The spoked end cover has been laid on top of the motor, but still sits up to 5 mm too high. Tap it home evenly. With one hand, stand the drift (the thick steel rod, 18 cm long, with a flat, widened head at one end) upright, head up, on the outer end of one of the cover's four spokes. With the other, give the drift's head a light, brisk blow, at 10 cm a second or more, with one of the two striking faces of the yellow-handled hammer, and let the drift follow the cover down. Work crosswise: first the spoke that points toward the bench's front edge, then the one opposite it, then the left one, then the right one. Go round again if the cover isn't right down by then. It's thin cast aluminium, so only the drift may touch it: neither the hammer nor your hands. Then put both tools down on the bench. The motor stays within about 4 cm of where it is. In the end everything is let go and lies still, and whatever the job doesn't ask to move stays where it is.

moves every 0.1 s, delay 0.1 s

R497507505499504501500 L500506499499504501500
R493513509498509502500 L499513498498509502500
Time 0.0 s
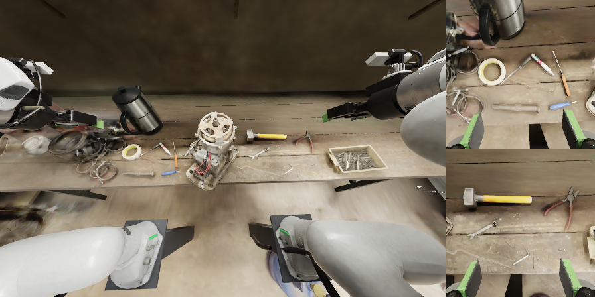C560 R595580324500587548600498503088e583535174 L391580317497588547600502503087e414536169

R487523517496516504500 L498522496496516504500
R483530524496521505500 L497529496495520505500
R482536528495524506500 L496534496494523506493
R483538530494525507500 L496535496494525506493
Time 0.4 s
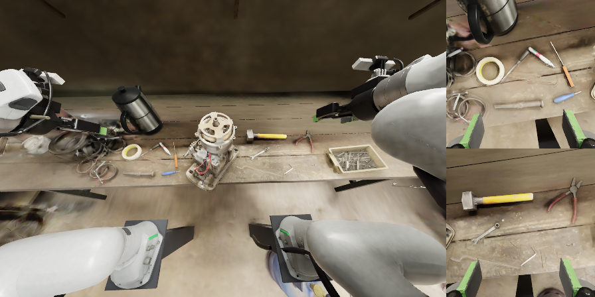C560 R590586327504589545599501490088e581531178 L390586315500590544599505488087e412535169

R484538530494526507494 L496535497494525506491
R484536531494526508494 L496535498495525507500
R483533532495526508493 L496534498495525507495
R482531533495526508500 L495535498495525507500
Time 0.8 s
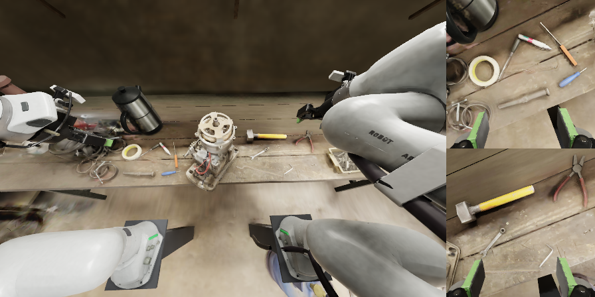C560 R585598333509592538594505465082e575521191 L390597313506593537593508464078e405533171

R481531534495526508500 L495535498495525507495
R480532535494526508500 L495535498495525507500
R480532536494526508500 L495535498495525507495
R479533536494525508500 L495535498495525507500
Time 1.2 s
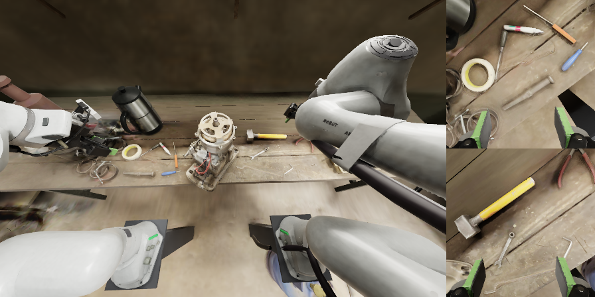C560 R579609340512595530581508442081e572514207 L389607311509595530580510442073e400530174

R479533537495525509495 L494535498495525507495
R478533536495525509495 L494536498495526508500
R479533536495526508493 L494536497494526508494
R479533536495526508500 L494536497494526507500
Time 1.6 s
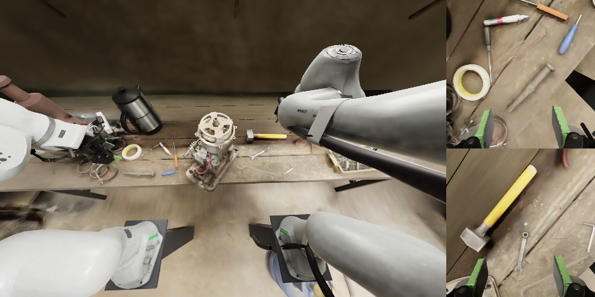C560 R573620348511597521564509423076e571510225 L388617310510597522563511423068e396526180

R480534537495525507500 L494536498494525507494
R481534537495525507500 L494537498494525507500
R481535538495525507500 L494537498494525507495e485483535
R480535538495525507500 L494537497494526507500e487484537
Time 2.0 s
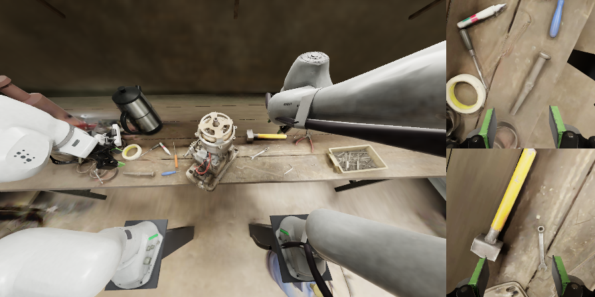C560 R567630355509599512541507409073e575509243 L387628308509599513541508409062e392521188

R486525530496518505500 L495526499496518505500
R486523528496516505495 L495524499497517505500
R489519525497515504495 L494522499497516505500
R489517523497516503500 L494521499498516505500
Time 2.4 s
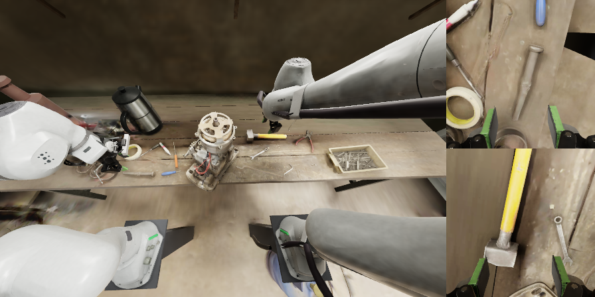C560 R562640362505600506523505403071e581512259 L387636307506600506522505403059e389517197

R492511517498511502500 L495516500498512504500
R492510515497510501500 L496515500498511504495
R493508513498509501500 L496513500499510503495
R494507513498508500500 L496512500499509503495
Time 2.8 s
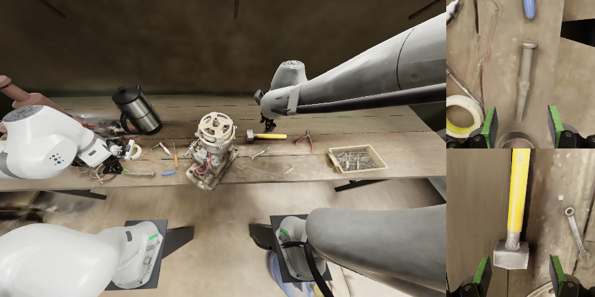C560 R559644366501600503511503401068e584515267 L386641306503600503511502401057e389515202

R495507512498507500500 L496511500499508503500
R497506511498507500500 L496510500499508502500e494498511
R497506510498506499500 L497510501499507502500e494498511
R498505510498506499500 L497509501500507502500
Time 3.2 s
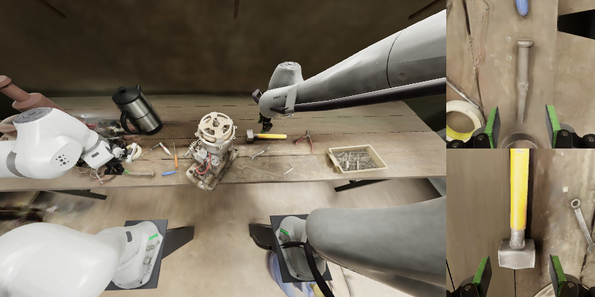C560 R557647368499600502504502400068e586517271 L386644305502600501504501400054e389514205

R497505510498506499500 L497508502500507502500
R499503509498505499500 L496506502500506502500
R500501507499503499500 L496504502500504502500
R501499506 L496503502500503502500
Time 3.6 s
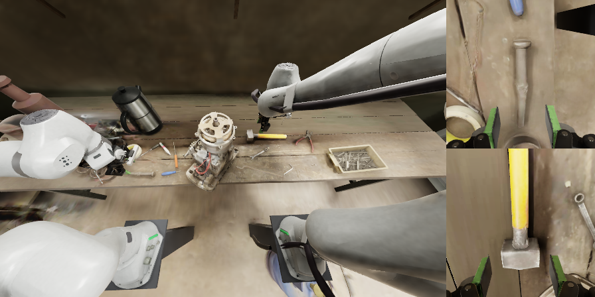C560 R556649369498600500499500400068e586518274 L386646305501600500499500400054e388514207

R502498505 L496502503
R502498504 L496501503
R502498504 L496501503
R501498503 L497501503
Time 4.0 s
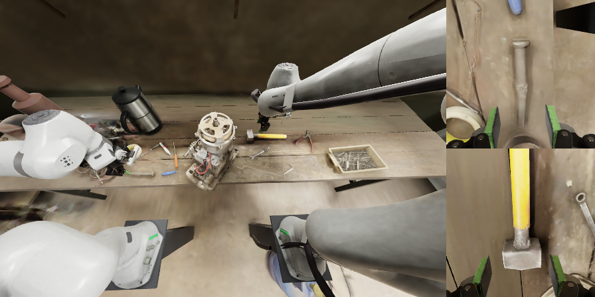C560 R556649370498600500499500400068e586519275 L386646305500600500498500400054e388514208

R501499502 L498500502
L498500501
hold
hold
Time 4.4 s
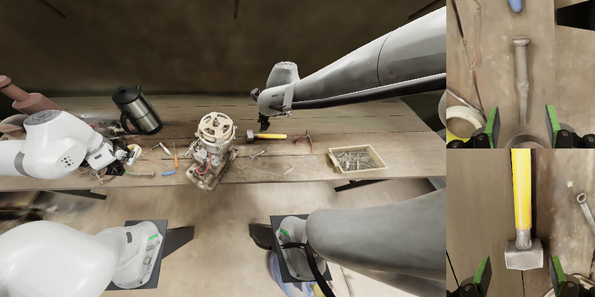C560 R556648371500600500498500400068e586519275 L385646306500600500497500400054e388513208

hold
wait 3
R498508499 L508510499500501499500
R497517497 L515520498500502499500
R497528496 L519533497500503500500
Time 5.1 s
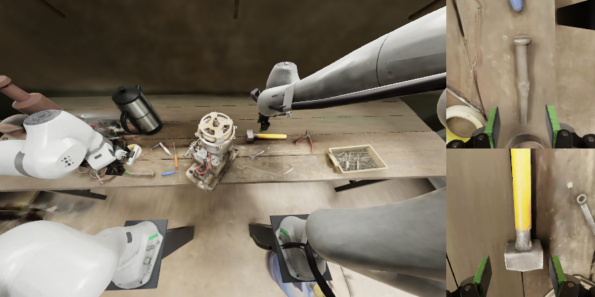C560 R556649370500600499498499400068e586519276 L385647306500600500497500400054e388513210

R496535497500499500500 L520544495
R496537498 L517546493499502500500
R497536498 L510544494
R497532500 L505538495
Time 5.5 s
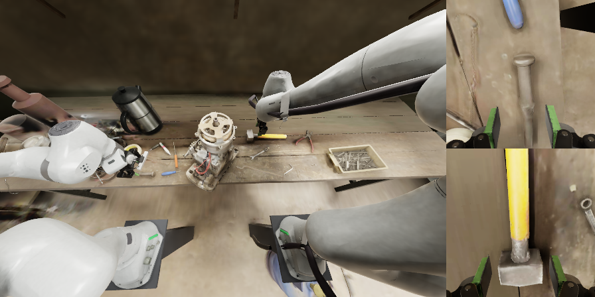C560 R556658369501600498499498400068e587522280 L391657306500600502492502400054e390511222

R498523501 L503528496
R498518501 L502522496499497500500
R498515502 L502518497
R498513503 L503515498
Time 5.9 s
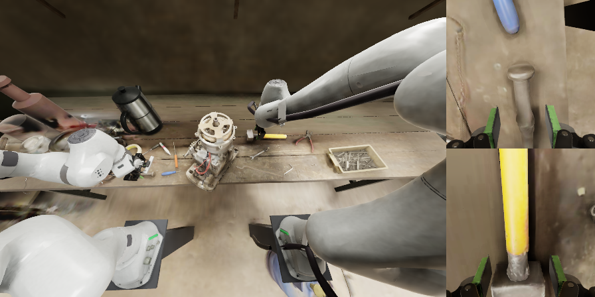C560 R556666369501600497499497400068e587526285 L391666305498600501491501400054e395509236

R498512503 L503514498
R497508503 L502510497
R497508503 L502510497
R497508503 L502510497
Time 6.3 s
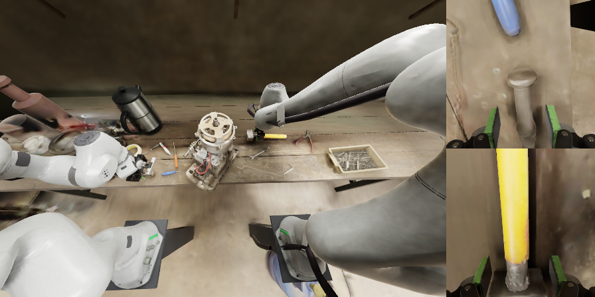C560 R556669368501600497499497400068e587527287 L391669306498600501491501400054e398510243

R498509503 L502510497
R498509503 L502511497
R498506503 L501508496
R498504504 L501506495
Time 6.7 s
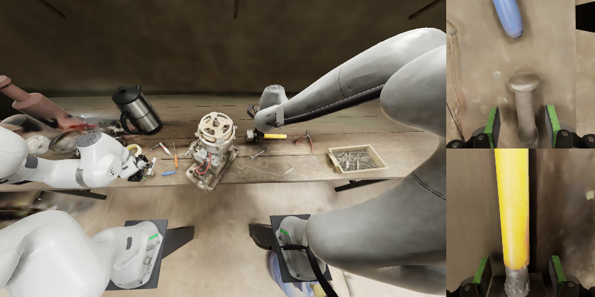C560 R556672368501600497499497400068e587528288 L392671306499600501492501400054e401510248

R498501504503500501500 L501503495
R498500503503500501500 L501501496500497498500
R497500503 L502501497500497498500
R497500502 L502501497500498498500
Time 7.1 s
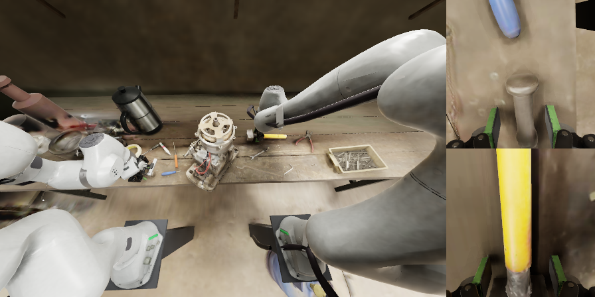C560 R556672369501600498499498400068e587529289 L391672306498600500491500400054e403511250

L503501497
L502501496
R500501498 L502501496
R501500497 L501500497
